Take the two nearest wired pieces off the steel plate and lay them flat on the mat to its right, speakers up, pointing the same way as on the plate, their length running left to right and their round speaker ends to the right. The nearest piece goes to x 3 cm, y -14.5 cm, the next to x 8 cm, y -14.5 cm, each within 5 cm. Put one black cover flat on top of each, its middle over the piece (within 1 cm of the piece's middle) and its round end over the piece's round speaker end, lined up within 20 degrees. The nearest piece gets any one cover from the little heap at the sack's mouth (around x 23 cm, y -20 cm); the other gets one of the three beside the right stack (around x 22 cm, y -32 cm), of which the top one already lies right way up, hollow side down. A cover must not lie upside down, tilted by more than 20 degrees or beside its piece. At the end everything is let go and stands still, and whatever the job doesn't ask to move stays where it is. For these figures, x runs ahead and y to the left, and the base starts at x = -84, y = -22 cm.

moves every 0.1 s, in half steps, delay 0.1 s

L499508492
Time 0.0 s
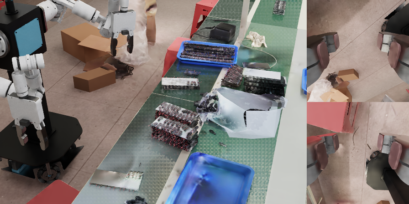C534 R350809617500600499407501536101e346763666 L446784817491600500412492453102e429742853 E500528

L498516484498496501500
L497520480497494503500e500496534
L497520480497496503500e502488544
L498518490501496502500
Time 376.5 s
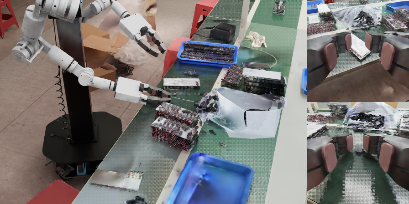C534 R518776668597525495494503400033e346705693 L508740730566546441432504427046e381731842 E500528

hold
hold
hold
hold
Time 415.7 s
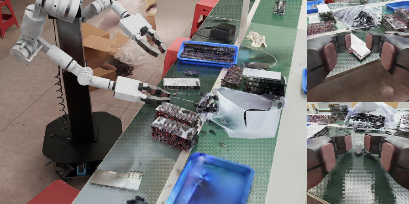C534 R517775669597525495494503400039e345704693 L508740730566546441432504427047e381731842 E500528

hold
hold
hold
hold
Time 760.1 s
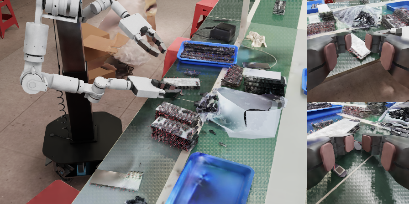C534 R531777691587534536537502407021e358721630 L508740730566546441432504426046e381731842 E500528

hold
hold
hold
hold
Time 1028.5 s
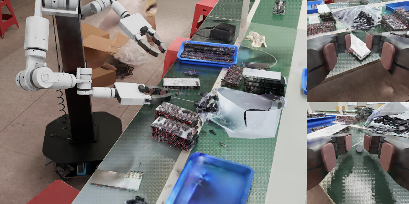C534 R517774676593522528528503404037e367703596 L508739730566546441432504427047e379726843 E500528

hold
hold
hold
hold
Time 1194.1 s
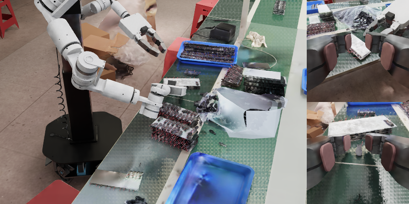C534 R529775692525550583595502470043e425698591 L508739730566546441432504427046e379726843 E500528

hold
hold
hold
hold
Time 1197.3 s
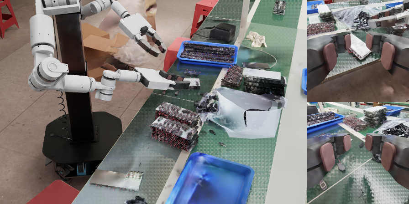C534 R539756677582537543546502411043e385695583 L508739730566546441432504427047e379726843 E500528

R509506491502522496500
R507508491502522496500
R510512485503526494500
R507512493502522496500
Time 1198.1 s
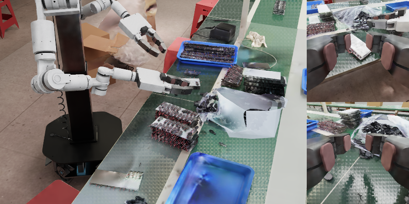C534 R544760670594531513512503401043e380711602 L508739730566546441432504427047e379726843 E500528

R510508497501516496500
R518510488501524496500
R517512494502524496500
R513514496502520496500
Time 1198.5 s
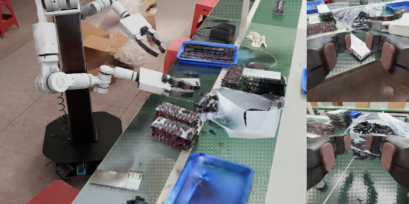C534 R547763667596528498497503400043e381718614 L508739730566546441432504427046e379726843 E500528

R508516499501518496500
R508514499501516496500
R508512499500514498500
R506510499500510498500
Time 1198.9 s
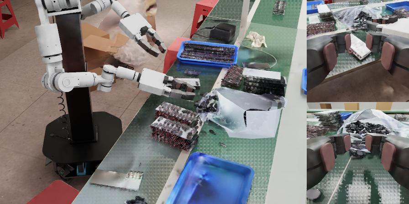C534 R548766665596526485484503401043e384723626 L508739730566546441432504427046e379726843 E500528

R504510502500506498500
R504510501
R504510499500504500500
R504508499e504504519
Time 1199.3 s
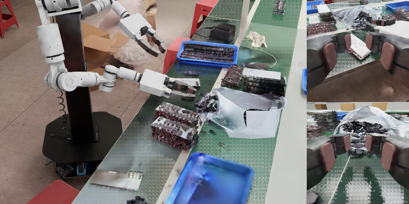C534 R549768664595525481480503402043e385724631 L508739730566546441432504427046e379726843 E500528

R504508501500502500500
R502508498500504500500
R502508498
R502506500
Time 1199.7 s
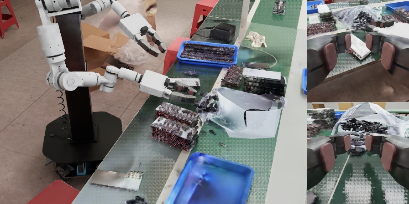C534 R550770665595525479478503403043e386725634 L508739730566546441432504427045e379726843 E500528

R502504500
R502504500500502498500
R502504498
R502506500
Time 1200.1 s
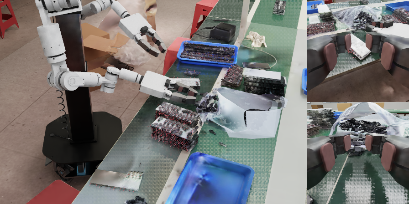C534 R550771664594524478476503403043e387725635 L508739730566546441432504427045e379726843 E500528

R502504500500502500500
R500504500
R502504500
R502504498500502500500
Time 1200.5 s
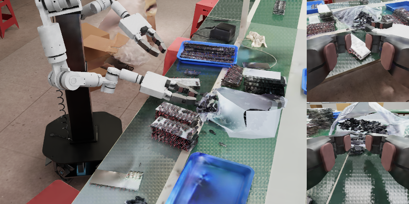C534 R551772664594524477475503403043e388726636 L508739730566546441432504427045e379726843 E500528

R502504500
R502504500
R502504500
R502504500500502500500
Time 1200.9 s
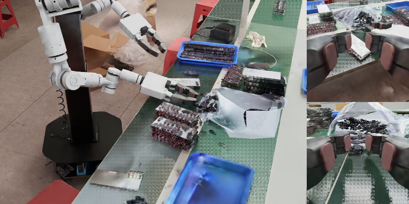C534 R551773663594524476474503403043e389726637 L508739730566546441432504427045e379726843 E500528

hold
hold
hold
hold
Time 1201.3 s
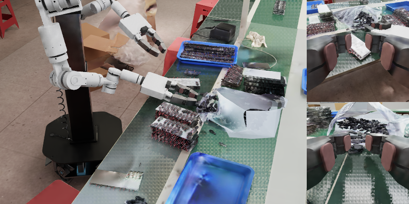C534 R551773664594524475474503404043e389726638 L508739730566546441432504427045e379726843 E500528

hold
hold
hold
hold
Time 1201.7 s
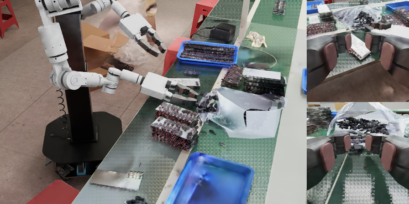C534 R551773664594524475474503404043e389726638 L508739730566546441432504427046e379726843 E500528

hold
hold
hold
hold
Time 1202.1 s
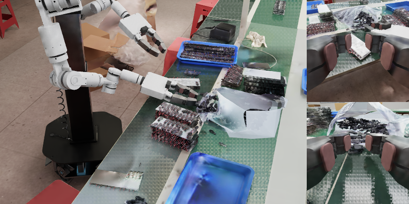C534 R551773664594524475474503404043e389726638 L508739730566546441432504427046e379726843 E500528

hold
hold
hold
hold
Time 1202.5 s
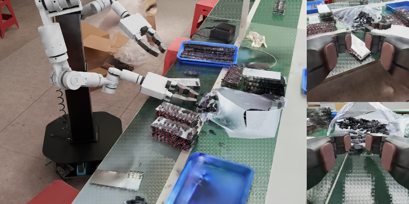C534 R551773664594524475474503404043e389726638 L508739730566546441432504427046e379726843 E500528

hold
hold
hold
hold
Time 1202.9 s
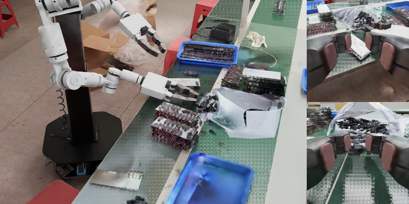C534 R551773664594524475474503404043e389726638 L508739730566546441432504427046e379726843 E500528

hold
hold
hold
hold
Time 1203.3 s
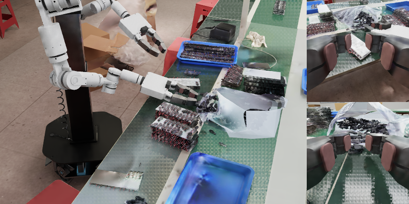C534 R551773664594524475474503404043e389726638 L508739730566546441432504427046e379726843 E500528

hold
hold
hold
hold
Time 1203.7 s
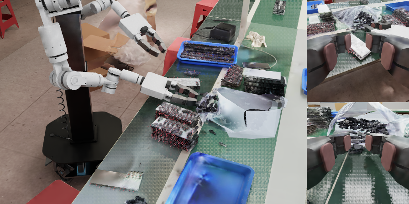C534 R551773664594524475474503404043e389726638 L508739730566546441432504427047e379726843 E500528

hold
hold
hold
hold
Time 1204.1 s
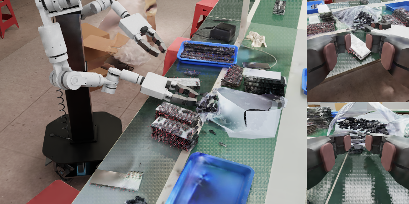C534 R551773664594524475474503404043e389726638 L508739730566546441432504427047e379726843 E500528

hold
hold
hold
hold
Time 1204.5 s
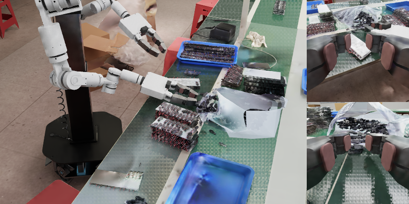C534 R551773664594524475474503404043e389726638 L508739730566546441432504427047e379726843 E500528

hold
hold
hold
hold
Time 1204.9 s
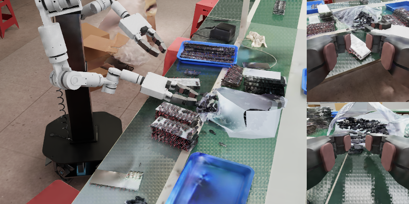C534 R551773664594524475474503404043e389726638 L508739730566546441432504427048e379726843 E500528

hold
hold
hold
hold
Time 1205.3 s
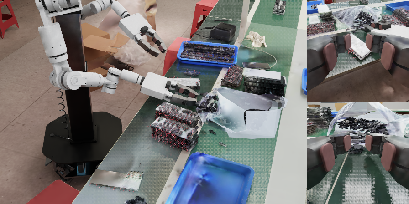C534 R551773664594524475474503404043e389726638 L508739730566546441432504427048e379726843 E500528

hold
hold
hold
hold
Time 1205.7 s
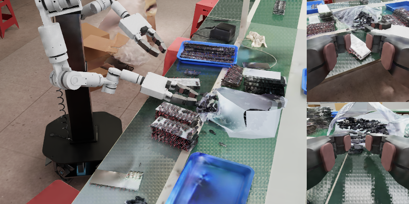C534 R551773664594524475474503404043e389726638 L508739730566546441432504427048e379726843 E500528

hold
hold
hold
hold
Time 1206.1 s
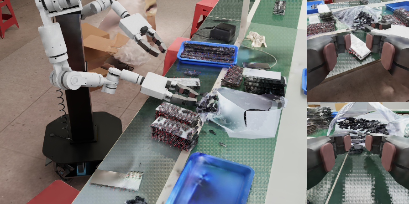C534 R551773664594524475474503404043e389726638 L508739730566546441432504427047e379726843 E500528

hold
hold
hold
hold
